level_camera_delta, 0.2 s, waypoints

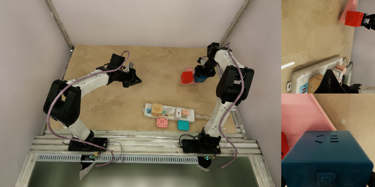R 409 757 578, 0 99 13, 100 0 7, 62. L 13 683 485, 79 58 19, 58 -81 6, 0. Camera 838, 2 86 51, 100 -2 0

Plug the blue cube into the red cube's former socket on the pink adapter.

R510497506502504500460 L500500500500500500500
